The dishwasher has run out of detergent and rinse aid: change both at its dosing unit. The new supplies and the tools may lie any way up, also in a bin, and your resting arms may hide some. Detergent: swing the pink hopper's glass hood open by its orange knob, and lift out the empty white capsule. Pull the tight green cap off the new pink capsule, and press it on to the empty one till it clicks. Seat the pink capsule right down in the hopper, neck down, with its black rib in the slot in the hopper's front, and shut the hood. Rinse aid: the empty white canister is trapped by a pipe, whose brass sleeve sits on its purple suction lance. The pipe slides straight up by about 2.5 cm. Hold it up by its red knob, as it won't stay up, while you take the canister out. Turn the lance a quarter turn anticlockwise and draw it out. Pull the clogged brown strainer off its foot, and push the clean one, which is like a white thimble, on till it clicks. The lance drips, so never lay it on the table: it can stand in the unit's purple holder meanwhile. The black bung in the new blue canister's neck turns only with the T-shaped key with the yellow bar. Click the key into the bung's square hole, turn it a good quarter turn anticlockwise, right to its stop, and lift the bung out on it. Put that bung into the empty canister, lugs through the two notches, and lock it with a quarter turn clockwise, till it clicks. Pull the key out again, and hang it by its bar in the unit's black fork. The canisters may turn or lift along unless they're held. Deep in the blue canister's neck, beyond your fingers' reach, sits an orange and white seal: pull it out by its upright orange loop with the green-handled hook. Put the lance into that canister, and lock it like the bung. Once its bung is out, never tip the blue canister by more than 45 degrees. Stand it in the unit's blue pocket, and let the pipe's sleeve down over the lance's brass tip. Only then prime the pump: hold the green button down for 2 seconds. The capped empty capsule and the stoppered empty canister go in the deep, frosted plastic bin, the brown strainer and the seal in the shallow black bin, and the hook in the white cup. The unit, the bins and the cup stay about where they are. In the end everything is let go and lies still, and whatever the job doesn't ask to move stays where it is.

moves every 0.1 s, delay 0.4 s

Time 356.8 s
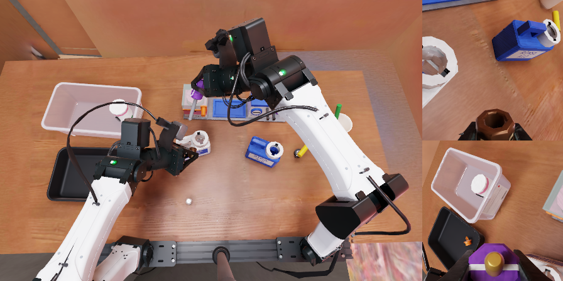C569 R488623335428562531569560540026 L485658302572563529567448448021

L498502500
L498502500
L498502500
hold
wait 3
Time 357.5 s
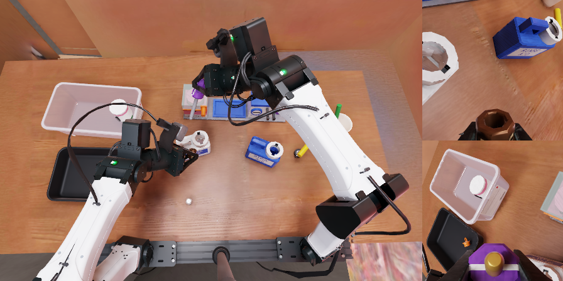C569 R488623336428562532570560540026 L485659301571564529568448448021

L473503499497494507490
L445508498494489514490
L427512501495487519490
L423512504497489522490
L422514502497491523490
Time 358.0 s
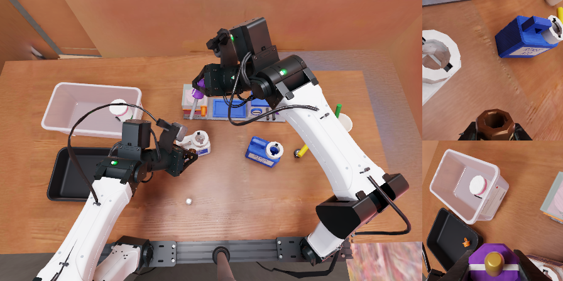C569 R489623336429562532570560540026 L484660300570566528569448450021

L420517500495492524490
L418518498493492525490
L417518497492492525490
L416519495491491526490
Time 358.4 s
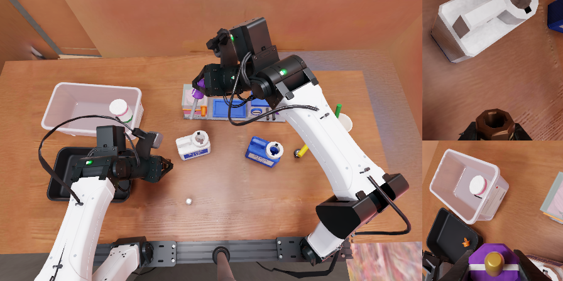C569 R489623336429562532570560540026 L463667295553581526584454471021

L414519493489490526490
L414519491488490525490
L414518492488490525490
L441526491490493518490
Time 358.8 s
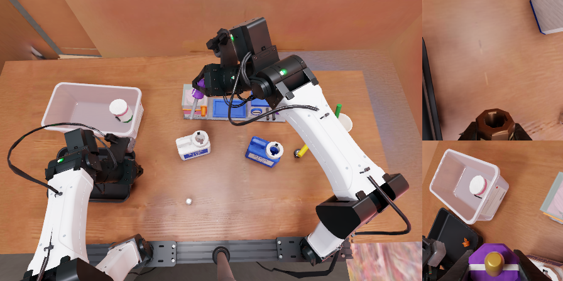C569 R489623336429562532570560540026 L438675293531593522595472487021

L467535490493496511490
L489536492495499505490
L500537490494500501490
L500527495496500501490
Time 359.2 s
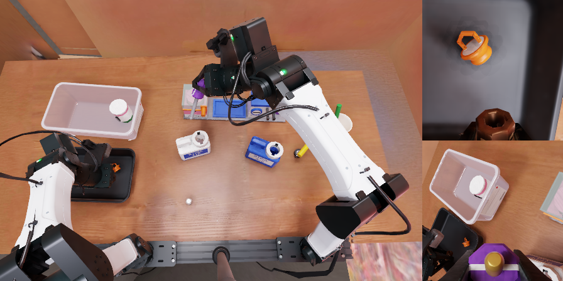C569 R489623336429562532570560540026 L414683289507599512600493501021

L499521496
L499517498
L499516498
L499511498
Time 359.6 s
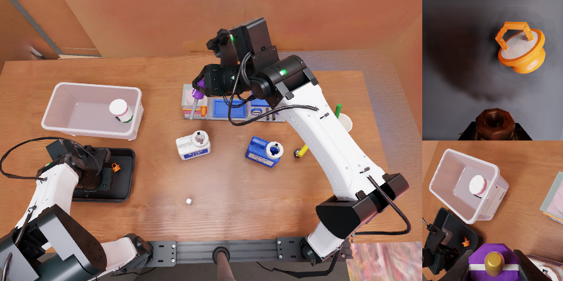C569 R489623336429562532570560540026 L410693288500600509600499502021

L499507498
L499505499499500500490
L500504498499501499490
L500504498
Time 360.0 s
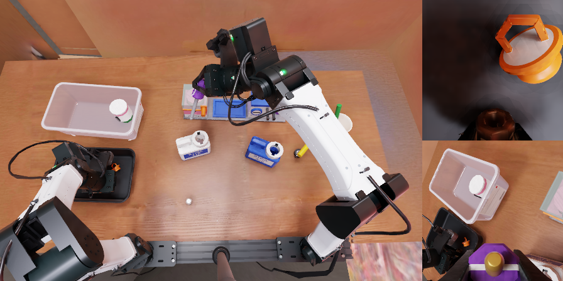C569 R489623336429563532570560540026 L410698287500600508600500502021

L500504498
L499504498
L499504498
L500504498
L500504498
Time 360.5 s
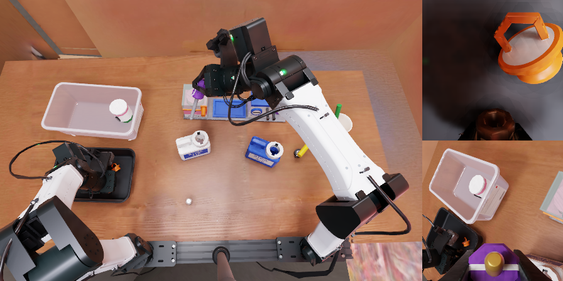C569 R489623336429563532570560540026 L410698287500600508600500502021

L500504498
L500504498
L500504498
L500504499
L500503499
L500503499499500500517
L500503499499500500517
L500504498499500500514
L499504498
L499504498
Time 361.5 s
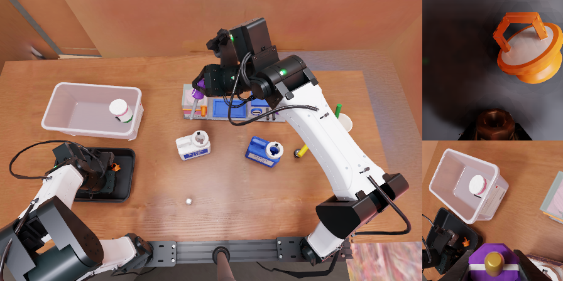C569 R489623336429563532570559540026 L410698287500600508600500501021

L499504498
L496482501500500502500
L493461505502500503500
L503447505502507506500
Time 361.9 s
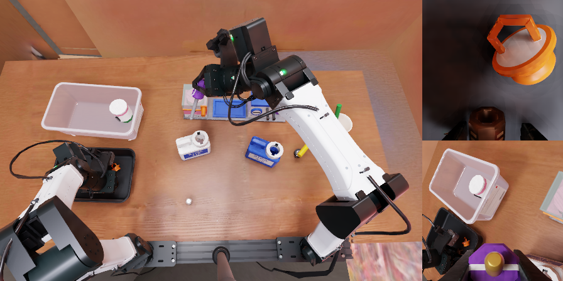C569 R489623336429563532570559540026 L411698287501600508600499501036

L509438512505514511500
L530450502500525512500
L545462494496532512500
L550472492494536513500
L550478492495537514500
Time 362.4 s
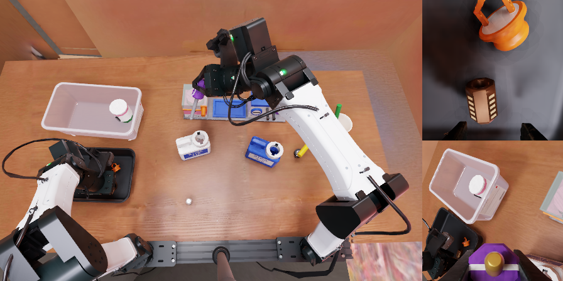C569 R489623336429563532570559540026 L414690284502600503600498497036

L549486492495536515500
L549491491495535515500
L549497491495533514500
L550501491495531514500
